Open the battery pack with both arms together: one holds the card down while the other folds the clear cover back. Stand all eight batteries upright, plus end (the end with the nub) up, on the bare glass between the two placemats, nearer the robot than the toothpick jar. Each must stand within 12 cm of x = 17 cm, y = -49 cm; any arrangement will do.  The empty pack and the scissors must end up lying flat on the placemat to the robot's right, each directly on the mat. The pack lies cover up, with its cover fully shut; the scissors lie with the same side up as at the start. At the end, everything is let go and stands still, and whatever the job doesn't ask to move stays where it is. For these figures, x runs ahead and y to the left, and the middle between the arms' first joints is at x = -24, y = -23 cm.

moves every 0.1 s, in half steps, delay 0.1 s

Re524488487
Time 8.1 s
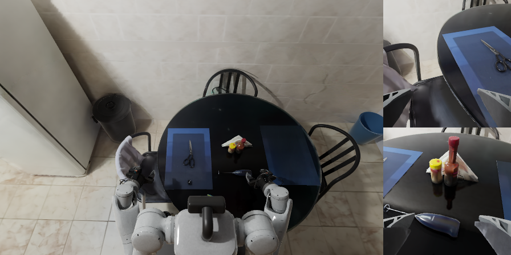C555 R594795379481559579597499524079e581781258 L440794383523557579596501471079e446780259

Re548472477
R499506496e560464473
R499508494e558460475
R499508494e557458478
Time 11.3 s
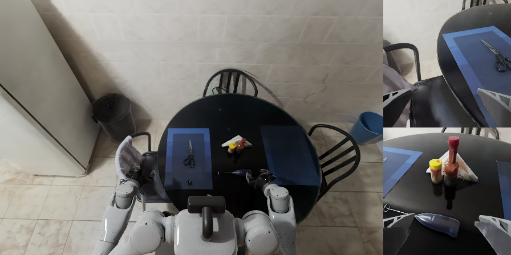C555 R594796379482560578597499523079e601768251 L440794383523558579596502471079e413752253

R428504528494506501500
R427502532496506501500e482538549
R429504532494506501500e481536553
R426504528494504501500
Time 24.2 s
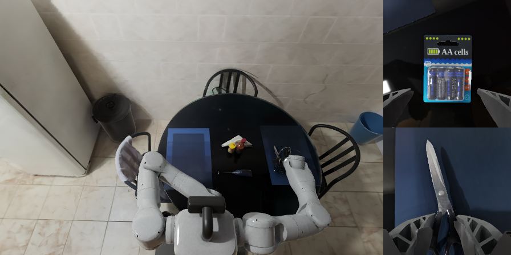C555 R648825408508587549599500483028e630743303 L529816334506599516592500462079e458732360

R505498505 L504502499e518468508
L500500508
hold
hold
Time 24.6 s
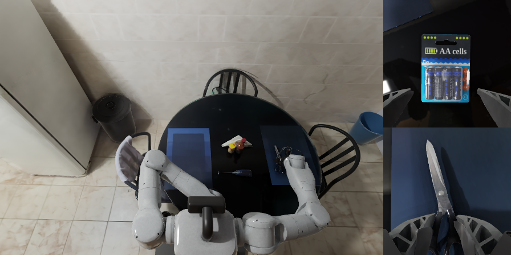C555 R649824409509587549598500482028e630743304 L530817334506599516592500462079e460729361

hold
R500514500 L501518506
R500530500 L502538510
R500528498 L499548504498502500495
R500516498 L498548500498502500495e514504499
R502506500500502500518 L498534498e516496501
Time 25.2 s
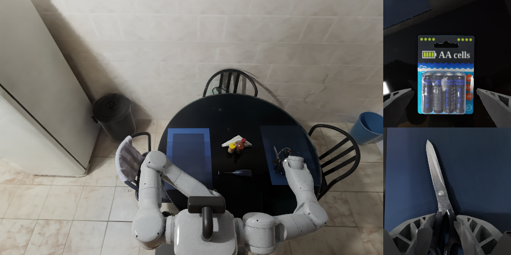C555 R649829409509587549598500482028e629745305 L531824335507598516592499461076e461731360

R500502500500500500518 L495518503
R500502500500500500515 L498508500500500502478
L500502500500500500478
L500500500500500500488
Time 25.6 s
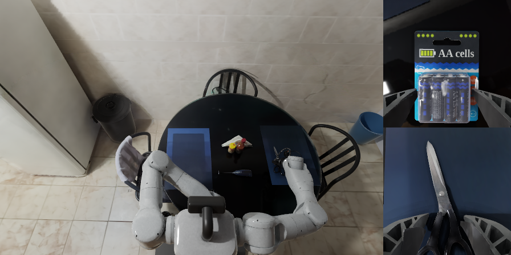C555 R649829409509587549598500482045e629745305 L530827336507599516592500461062e463730361

L500502498500500500494e507488503
R500476500 L500500498500500500494e509486502
R500454500 L498500500500500500494
R502462502 L498500500500500500504
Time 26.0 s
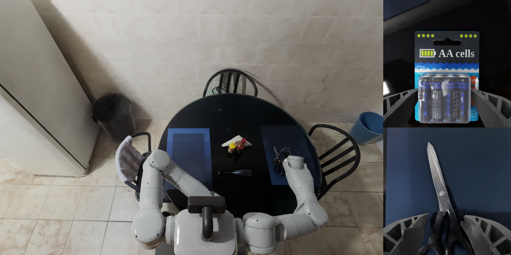C555 R649827408509587549598500482045e630744305 L530827336507598516592500461059e464729361

R495470497 L498500502504500499500
R490468492 L499498504506500499500
R492466493 L499498506506500499500
R495482495 L499498506
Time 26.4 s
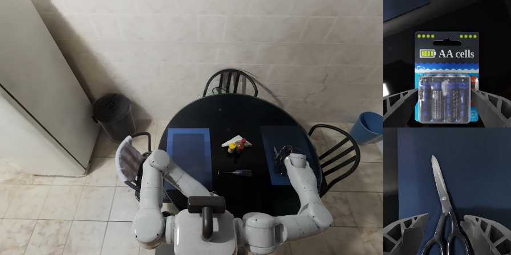C555 R648820408509586549598500482045e631741303 L530827336507598518592500461059e464729361

R490490494e507480494 L499498504
R490492490e509478492 L499498504503500497500
R492486491 L499496506e507482503
R490488494 L499498504e509482502
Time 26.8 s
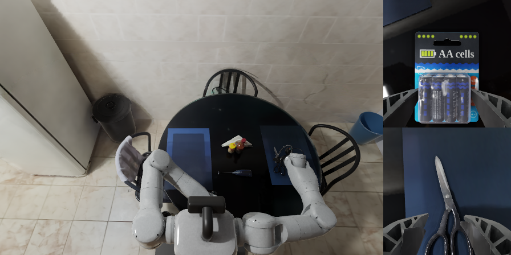C555 R646817407509587549598500482045e633737301 L530827337509598520592500461059e464729361

R492494493 L499498504504500499500
R492494493 L500498502
R492494493
R492494493 L501498504
